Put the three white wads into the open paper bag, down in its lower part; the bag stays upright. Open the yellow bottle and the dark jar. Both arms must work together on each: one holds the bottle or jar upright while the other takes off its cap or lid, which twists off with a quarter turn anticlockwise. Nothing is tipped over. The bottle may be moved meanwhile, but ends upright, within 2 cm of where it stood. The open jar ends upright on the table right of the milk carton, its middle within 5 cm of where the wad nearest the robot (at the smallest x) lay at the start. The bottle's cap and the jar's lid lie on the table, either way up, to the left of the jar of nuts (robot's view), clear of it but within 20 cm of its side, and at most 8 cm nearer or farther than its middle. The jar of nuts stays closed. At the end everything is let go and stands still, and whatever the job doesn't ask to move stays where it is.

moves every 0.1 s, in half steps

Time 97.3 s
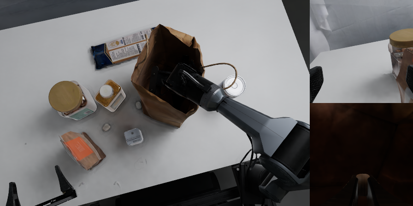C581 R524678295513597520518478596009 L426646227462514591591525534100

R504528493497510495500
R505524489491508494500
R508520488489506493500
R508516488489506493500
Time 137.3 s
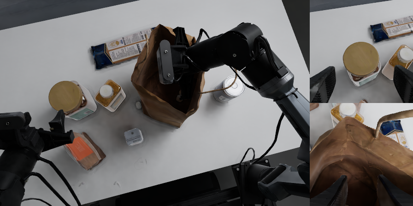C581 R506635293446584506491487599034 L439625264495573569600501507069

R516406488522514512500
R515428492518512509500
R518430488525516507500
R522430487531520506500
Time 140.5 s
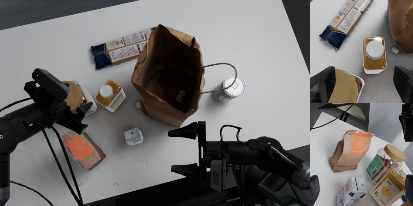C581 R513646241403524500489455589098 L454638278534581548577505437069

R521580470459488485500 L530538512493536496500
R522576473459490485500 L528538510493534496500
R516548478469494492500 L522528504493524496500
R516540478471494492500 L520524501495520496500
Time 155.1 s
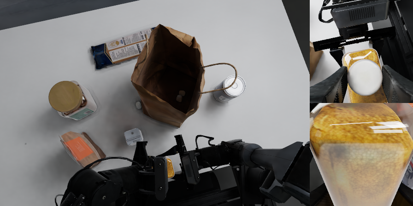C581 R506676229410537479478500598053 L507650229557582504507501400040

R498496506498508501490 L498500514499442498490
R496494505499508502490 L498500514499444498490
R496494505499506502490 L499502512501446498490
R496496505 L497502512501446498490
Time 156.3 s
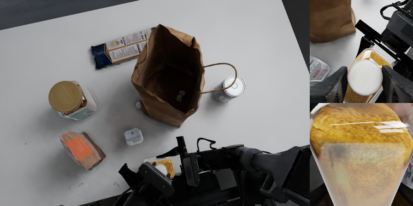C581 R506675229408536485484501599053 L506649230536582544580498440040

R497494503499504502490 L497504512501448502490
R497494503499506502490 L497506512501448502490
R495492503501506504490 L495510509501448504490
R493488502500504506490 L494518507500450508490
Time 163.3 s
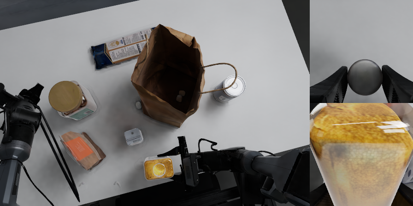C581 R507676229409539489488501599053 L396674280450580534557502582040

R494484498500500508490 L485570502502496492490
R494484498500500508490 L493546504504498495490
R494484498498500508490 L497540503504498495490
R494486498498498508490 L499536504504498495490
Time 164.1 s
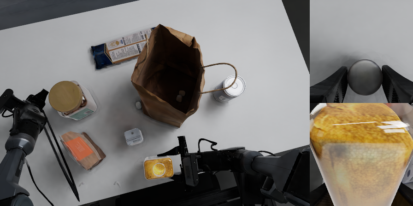C581 R507676230409539489488501599053 L393690278451582530556503583040

R494486498500500508490 L503518505505498497490
R494484498500500508490 L503516505505500497490
R496484499500500508490 L502516507505500497490
R496486499498500508490 L502510507505498497490
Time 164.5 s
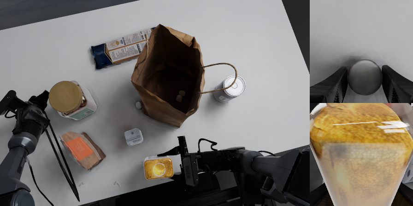C581 R507676230409539489488501599053 L393693278451582530556503583040

R496484499498500508490 L502510507505498495490
R494484498498500508490 L503510505505498495490
R494484498498500508490 L503508505505498497490
R494484498500500508490 L503504505
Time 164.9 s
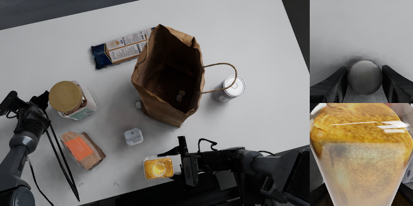C581 R507676230409539489488501599053 L393695278452582530556502583040

R496486499500500508490 L505500505
R496484499500500508490 L505498505505500497520
R494484498498500508490 L505498505505500497520
R494484498498500508490 L505498505505500497514
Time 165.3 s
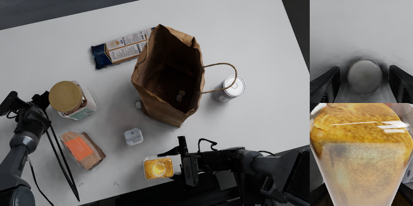C581 R507676230409539489488501599053 L393695278451582530556502583058

R496484499500500508490 L505498505
R496484499500500508490 L503498505
R494484498500500508490
R494484498498500508490
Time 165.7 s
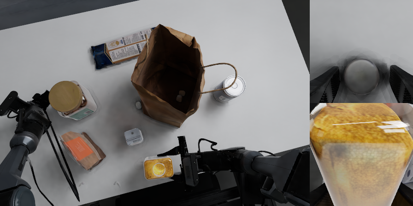C581 R507676230409539489488501599053 L394696279452582532556500583059

R496484499498500508490
R496486499500500508490
R494486498500500508490
R494484498500500508490
R494484498498500508490
R494484498498500508490
R494484498498500508490
R494486498500498508490
R494484498500498508490 L507476496
R494484498500500508490 L515452492
R494484498498500508490 L516420496507490498500
R496484501498500508490 L514402502509480496500
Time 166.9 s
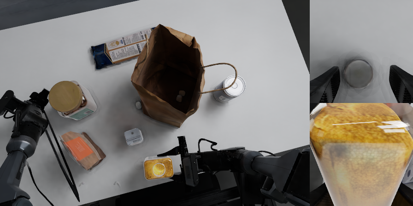C581 R507676230409539489488501599053 L395689279453581534555497583059

R496486499500500508490 L520392510514474494500
R494484498500500508490 L531390517515474492500
R494484498500500508490 L546396515514476487500
R496484501498500508490 L556402513514478485500
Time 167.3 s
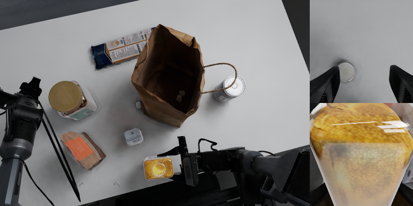C581 R507676230409539489488501599053 L400670283451580535541485590059

R494484498498500508490 L562414509513480483500
R494486498500500508490 L564424507511484482500
R494484498500500508490 L567434506512486480496
R494484500500500508490 L569440504510488478500
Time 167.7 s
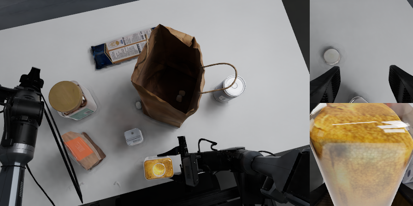C581 R507676230409539489488501599053 L410657285456582537532476592057

R494484498498500508490 L574446502509488475500
R496484499498500508490 L577450498507490473500
R496486499500500508490 L583458498505494472500
R494486498500500508490 L587464499504496470500
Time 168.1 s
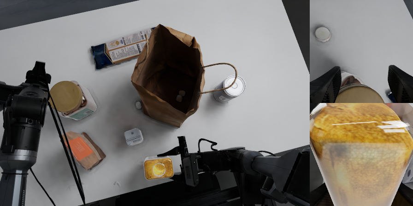C581 R507676229409539489488501599053 L422650286465585539523468592056

R494484500500500508490 L592474498502498469500
R494484500500500508490 L594482497499498466500
R494484500498500508490 L595490495497500466495
R494484500500500508490 L597494495495500465495
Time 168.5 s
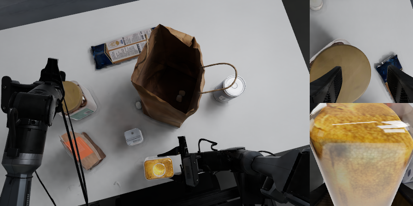C581 R507676229409539489488501599053 L436647286479590539517464592053

R494484498500500508490 L596504497492502467500
R494484498500498508490 L598512498489502466500
R494484498498500508490 L596526499486504467500
R494484498498500508490 L596536499482504466500
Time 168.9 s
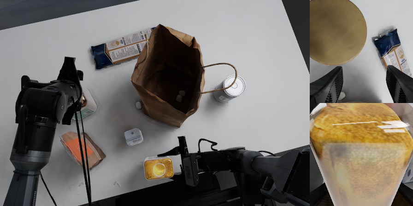C581 R507676229409539489488501599053 L449647286493593537512464593052

R494484498500500508490 L591544500482504468500
R494484500500500508490 L589548500480504468500
R494484500500500508490 L588552497479504469500
R494484498498500508490 L586552497479504471500
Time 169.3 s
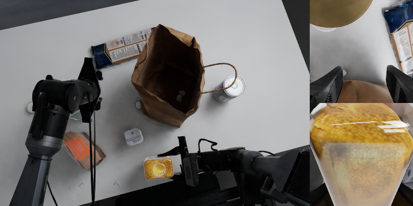C581 R507676229409539489488501599053 L462654286510595529508471595052

R494484500498500508490 L583556492476504473500
R494484498500500508490 L579558491476504473500
R494484498500500508490 L576562488475504477500
R494484500500500508490 L572564487475506479500
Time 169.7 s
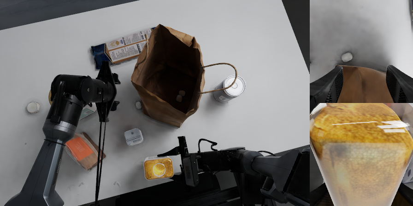C581 R507676229409539489488501599053 L474665285524596516505483598052

R494484498498500508490 L568566485476506481500
R494484498500500508490 L562566486478506482500
R494484500500498508490 L544546489485506486500
R494484500500498508490 L538544490489508489500
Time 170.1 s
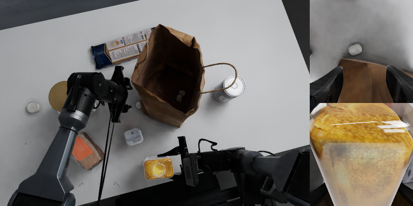C581 R507676229409539489488501599053 L482674283531595505505493600052

R494484498500500508490 L532544490490508491500
R494486498500500508490 L527538491492508492500
R494486500500500508490 L524538490491508494500
R494484500498500508490 L521534491493508494500
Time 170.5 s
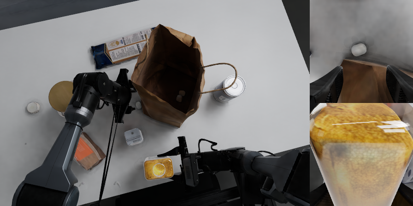C581 R507676229409539489488501599053 L485679282534594500508497600052

R494484498498500508490 L521532493495508495500
R494486498498500508490 L519528493495506495500
R494486498500500508490 L519526493495506495500
R496484501500500508490 L517524492495506495500
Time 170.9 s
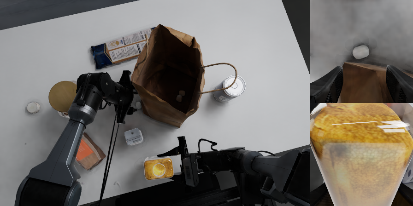C581 R507676229409539489488501599053 L486683282535594498510499600052

R496484499498500508490 L514518494497504495500
R494484498498500508490 L514520494497504495500
R494484498498500508490 L514520494497504495500
R494484498500500508490 L514518494497506497500
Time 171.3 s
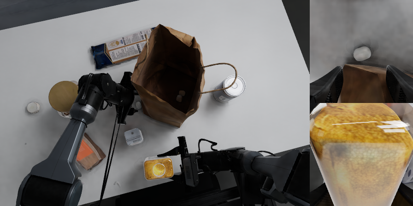C581 R507676229409539489488501599053 L487685281536593497511499599052

R494486498500500508490 L512514493497504497500
R494484500500500508490 L512510495
R496484501500500508490 L509508496
R496484501498500508490 L509508496
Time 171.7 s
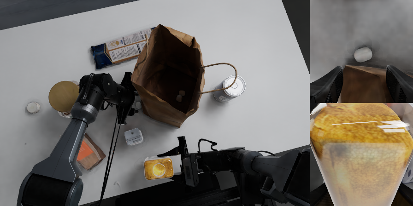C581 R507676229409539489488501599053 L487686281536593496511500599052

R494484498500498508490 L509506496
R494486498500498508490 L509506496
R494484498500500508490 L505504497
R494484498498500508490
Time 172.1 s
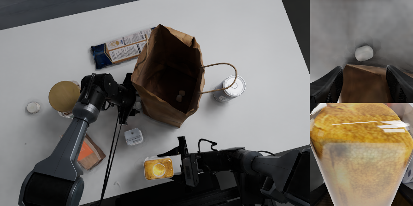C581 R507676229409539489488501599053 L488686280538593495512500599052

R494484498498500508490
R494484498500500508490
R494486498500500508490
R494484498500500508490 L498514499
R494484498498500508490 L496524501
R494484498498500508490 L496524501
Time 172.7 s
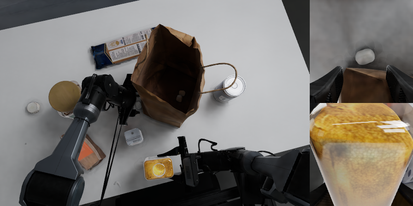C581 R507676229409539489488501599053 L488688280538593495513500599052

R494486498500500508490 L498522501
R496486501500500508490 L499520502
R496484501500500508490 L499518502
R494484498498500508490 L499518502
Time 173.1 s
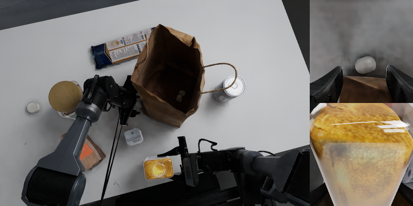C581 R507676229409539489488501599053 L488692280538593495513501599052

R494484498498500508490 L499516502
R494484498498500508490 L500514500
R494484498500498508490 L502514501
R494484498500498508490 L502514501
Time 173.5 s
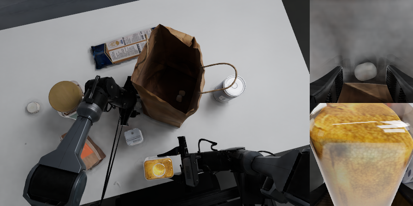C581 R507676229409539489488501599053 L488694280538593495512501599052

R494484498500500508490 L502510501500500500487
R494484498500500508490 L502504501500500500487
R494486498500500508490 L502500501500500500493
R496486499498500508490
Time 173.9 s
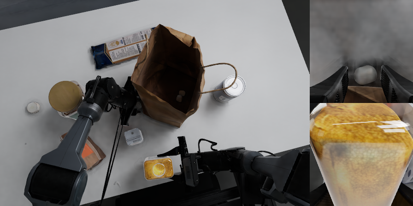C581 R507676229409539489488501599053 L488696280538593495512501599039

R496484499498500508490
R494484498498500508490
R494484498500500508490 L500500500500500500470
R494486498500500508490 L500500500500500500470
R496484501500500508490 L500498500500500500483
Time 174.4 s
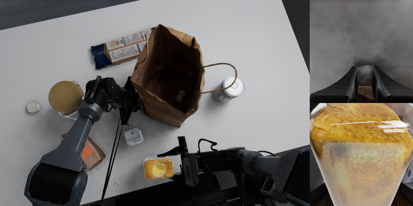C581 R507676229409539489488501599053 L488696280538593495512501599016

R496484501498500508490 L500500500500500500493
R494484498498500508490 L500500500500500500493
R494486498498500508490 L500500500500500500493
R494486498500500508490
R494484498500500508490
R494484498500500508490
R496484499498500508490
R496484501498500508490
R494484498498500508490
R494484498500500508490
R494484498500500508490
R496484499500500508490 L496478501
R496484501500500508490 L494456500502502501490
R494486498498500508490 L484424514515510506490
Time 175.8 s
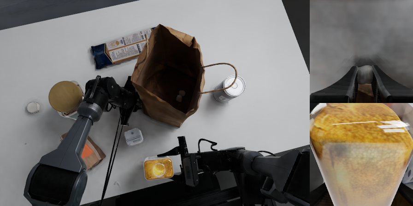C581 R507676229409539489488501599053 L488694281538593495513500599016

R494484498498498508490 L475400522526518511490
R494484498500498508490 L463394523531526517490
R494486498500500508490 L456398517532532519490
R494486498500500508490 L451412503529538522490
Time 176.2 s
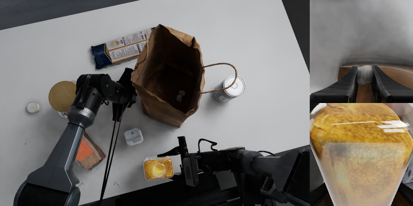C581 R507676229409539489488501599053 L485680284532595505524487596016

R494484498498500508490 L445420495527540524490
R494484498498500508490 L443432489523540523490
R494486498498500508490 L440440484520542524490
R494484498500500508490 L440452477518542524490
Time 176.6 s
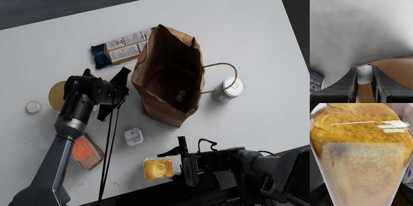C581 R507676229409539489488501599053 L477668283523596513549477584016

R494484498500500508490 L441462473514544525490
R494484498500500508490 L446470471512544524490
R496484501498500508490 L448474469510546524490
R496484501498500508490 L456478465509546521490
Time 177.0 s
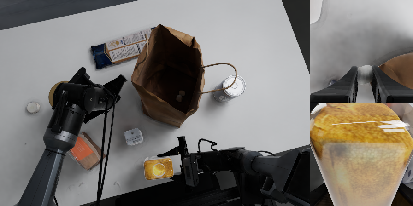C581 R507676229409539489488501599053 L471664279516597515570478568016

R494484498500500508490 L460480464509546521490
R494484498500500508490 L468482464507546521490
R494484498500500508490 L473484464507548519490
R496486501500500508490 L479486463505548518490
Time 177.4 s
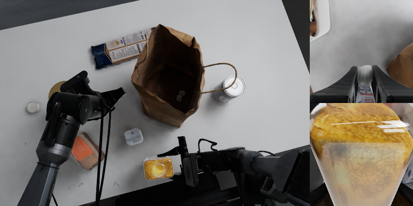C581 R507676229409539489488501599053 L467662274512598516587482546016

R496484501500500508490 L481488462505548518490
R494484498498500508490 L486490461504548518490
R494484498498498508490 L490492460504550518490
R494486498500498508490 L492492461504550516490
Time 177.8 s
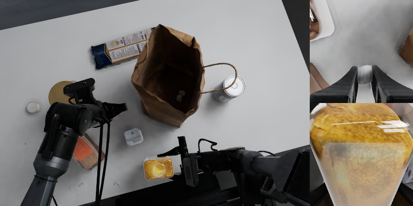C581 R507676229409539489488501599053 L466662269509598516596488525016

R494486498500500508490 L494494461504550516490
R494484498500500508490 L496494462504548516490
R494484498498500508490 L498494462504548516490
R494484498498500508490 L497494464504550516490
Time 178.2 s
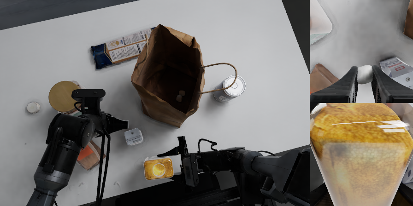C581 R507676229409539489488501599053 L466662262506599515600495495016

R494484498498500508490 L499496465505550514490
R494484498500500508490 L499496465505550514490
R494484498500500508490 L499498465505550514490
R494484498500500508490 L501498467505550514490
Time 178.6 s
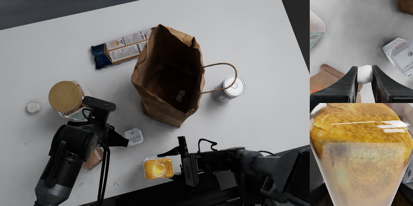C581 R507676229409539489488501599053 L467662256504599514595501468016

R496484501498500508490 L500498469505550514490
R496484501498500508490 L500498471506548514490
R494486498500500508490 L500500469507548512490
R494486498500500508490 L502500469507550512490
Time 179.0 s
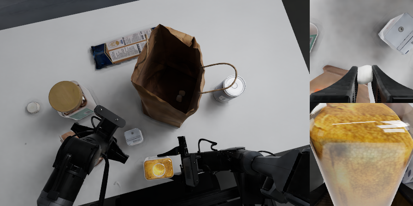C581 R507676229409539489488501599053 L468663250502599514582506444016

R494484498500500508490 L502500471505550512490
R494484498498500508490 L502500471505550512490
R496484499498500508490 L501502473505550512490
R496484501500500508490 L500502471507550512490
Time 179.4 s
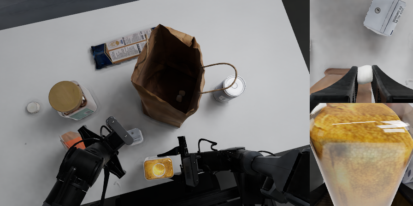C581 R507676229409539489488501599053 L469664245501599514566510426016

R494484498500498508490 L499504473507550512490
R494484498500498508490 L499504473505548512490
R494484498498500508490 L501504473505548512490
R494484498500500508490 L501504473505550512490
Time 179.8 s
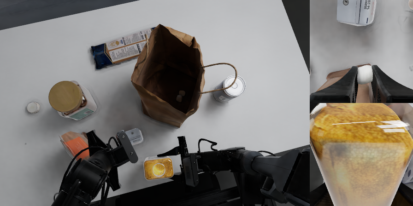C581 R507676229409539489488501599053 L470665239499599514540514409016

R494486498500500508490 L499506475505550512490
R494486498500500508490 L499506475505550512490
R494484498498500508490 L497508474505550512490
R494484498498500508490 L497508474505550512490
